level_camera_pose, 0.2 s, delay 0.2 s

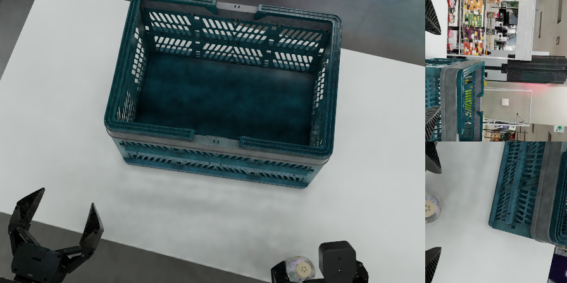R 181 959 112, -4 80 59, 100 -1 9, 94. L -252 882 225, 29 -2 96, 95 -5 -29, 94. Camera 1153, 0 94 33, 100 0 0
R545740278496580559600499509094 L437721306529498596595495471094

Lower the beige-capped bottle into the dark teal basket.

R546743276495586551599499511094
